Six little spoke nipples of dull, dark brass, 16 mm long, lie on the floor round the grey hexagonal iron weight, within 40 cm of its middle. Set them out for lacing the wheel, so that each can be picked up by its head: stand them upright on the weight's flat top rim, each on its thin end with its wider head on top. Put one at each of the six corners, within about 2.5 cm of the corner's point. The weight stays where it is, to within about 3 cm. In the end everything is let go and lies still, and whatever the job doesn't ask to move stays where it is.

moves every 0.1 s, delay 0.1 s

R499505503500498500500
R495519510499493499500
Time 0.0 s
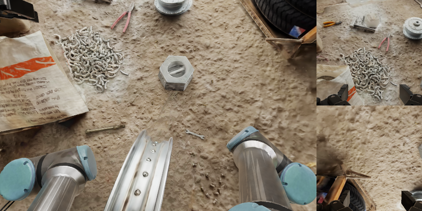C573 R621589326499589546400498502088 L416583330501586551600499499087

R488542520498484498500
R476570531496474498500
R460598537495464497500
R440624536494455496500
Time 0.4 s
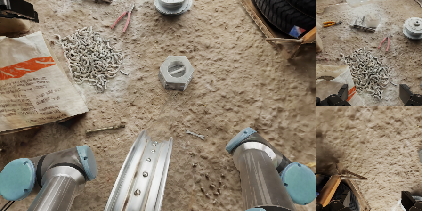C573 R619597330495590544400499491088 L416583330501586551600499499087

R448603527495463496500
R431618517495458496500
R447587508497470497500
R429604497497463497500
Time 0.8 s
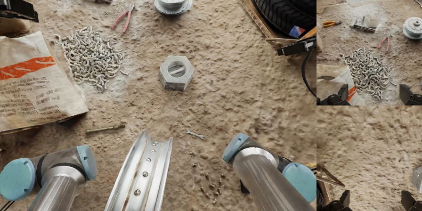C573 R606624338484592537409501459088 L416583330501586551600499499087

R413619481497457496500
R427598481497464497500
R416608464497458497500
R438578469498469498500
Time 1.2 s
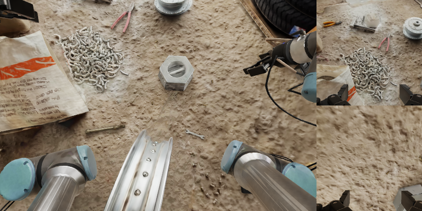C573 R588649336477593528426502433088 L416583330501586551600499499087

R430585453498465498500
R428586439498463498500
R442568448498470498500
R444566440498470498500
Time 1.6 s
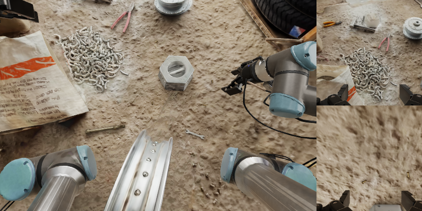C573 R571670326471594519449502414088 L416583330501586551600499499087

R453556442498473498500
R463544450499478499500
R475531464499484499500
R485518477500490500500
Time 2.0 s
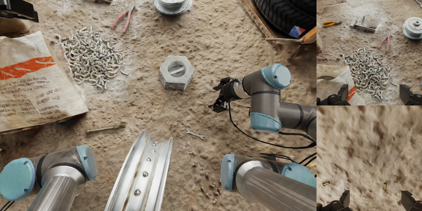C573 R559684313469595511469501405088 L416583330501586551600499499087

R492510488500495500500
R496505494
R498502497
R499501498
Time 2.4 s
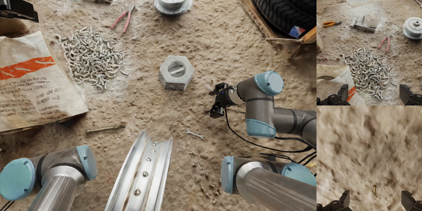C573 R557687309469595509475501403088 L416583330501586551600499499087

hold
hold
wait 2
R498506501500500500460
R496511502500501500460
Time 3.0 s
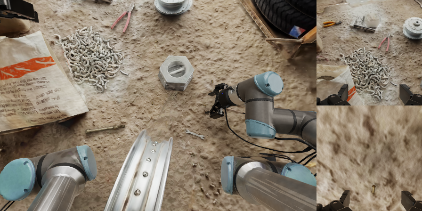C573 R557687308469595509475501403088 L416583330501586551600499499087

R496513502500501500460
R497513502
R498512501500501500460
R499509501500500500460
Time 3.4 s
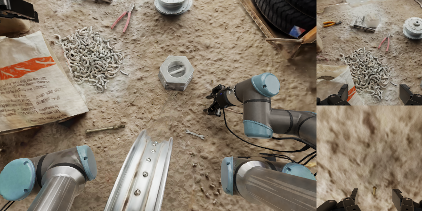C573 R556690309469595509475501403055 L416583330501586551600499499087

R499508500500500500473
R500506500500500500473
R500505500500500500480
R500504500500500500473
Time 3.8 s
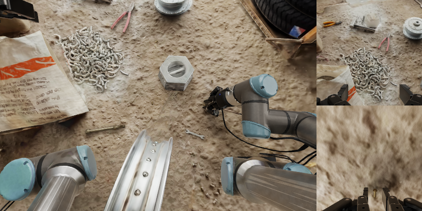C573 R556692309469595509475501403024 L416583330501586551600499499087

R500503500500500500479
R500502500500500500480
R500501500500500500480
R500501499500500500490
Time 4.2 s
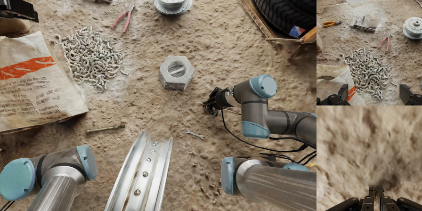C573 R555692309469595510475501403008 L416583330501586551600499499087

R500498499500500500495
R501499499500500500495
R501498500500500500495
hold
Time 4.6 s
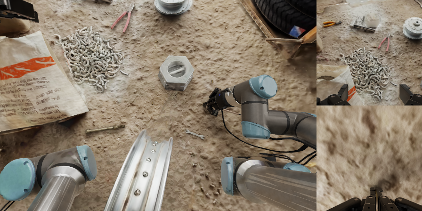C573 R555692309469595510475502403005 L416583330501586551600499499087

hold
hold
hold
R500494501
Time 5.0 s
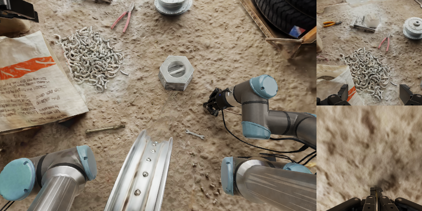C573 R556692309469595509475501403005 L416583330501586551600499499087

R500488501
R500482501
R500484501
R500485500497502497495
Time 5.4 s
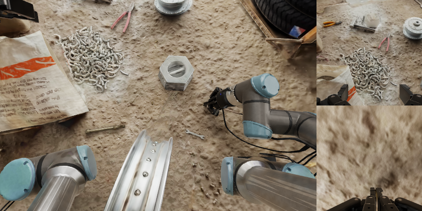C573 R556689309469595509475501403005 L416583330501586551600499499087

R499487500494503495495
R499488500491504492495
R499488500489505491495
R498486500485506487495
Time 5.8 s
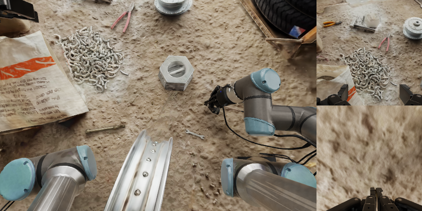C573 R556686309473596505472497404005 L416583330501586551600499499087

R497483501482508484495
R495482501479509482495
R494480502478509480495
R492480503477509479495
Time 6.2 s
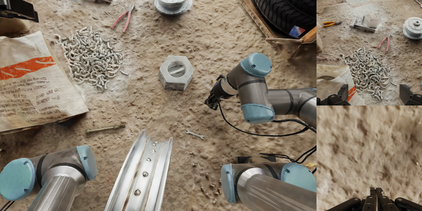C573 R555682309483598493466488407005 L416583330501586551600499499087

R491480504477509479495
R489481504476510478495
R488481505476510478495
R487482505476510478495
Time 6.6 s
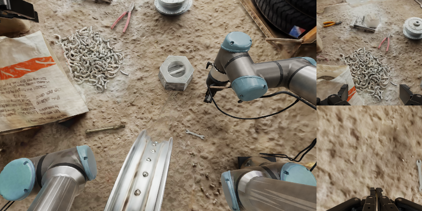C573 R553678310499597475456477413005 L416583330501586551600499499087

R487482505476510478495
R487482505476510478495
R487482506476510478495
R486482506476509479495
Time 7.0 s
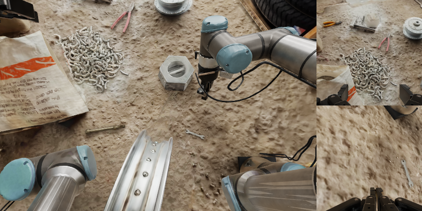C573 R550673311513588455444469423005 L416583330501586551600499499087

R486482506476509479495
R489487504482507484495
R493491503488505489495
R496496502493503493495
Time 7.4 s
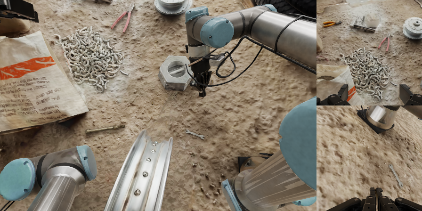C573 R547668313522574437432465435005 L416583330501586551600499499087

R498499501497501496495
hold
hold
hold
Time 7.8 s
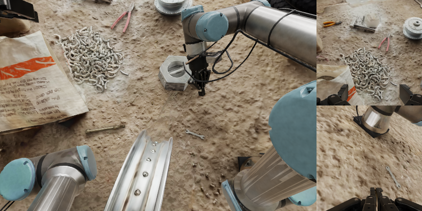C573 R546668313524572435431466437005 L416583330501586551600499499087

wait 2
R498500502
R494498507498500497495
R488495514497500494495
R480492522495499490495
R472490530494499486495
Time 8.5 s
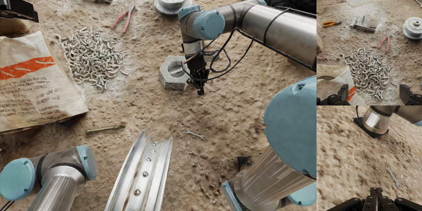C573 R545668314526570434430467437005 L416583330501586551600499499087

R464490535493498483495
R457490537493497479495
R451492537493497477495
R447494534494496475495
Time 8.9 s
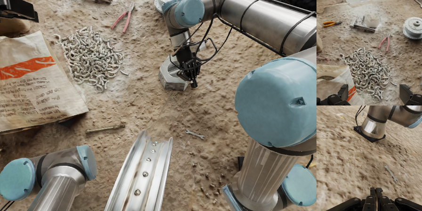C573 R537665322536562431427473437005 L416583330501586551600499499087

R445497529494495474495
R446500523495494474495
R449502517496493475495
R453504511497493476495
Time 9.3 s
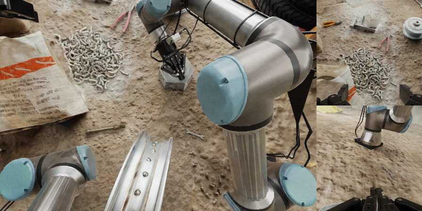C573 R523664331553548430425487435005 L416583330501586551600499499087

R459504506498493479495
R467505502499494483495
R476504500500495487495
R485503499500497492495
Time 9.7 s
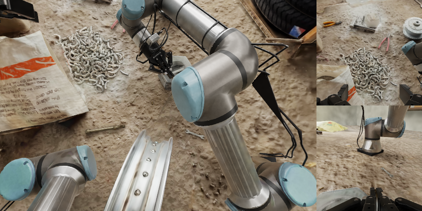C573 R514665332563538432427498432005 L416583330501586551600499499087

R492501499500498495495
R496500499
hold
hold
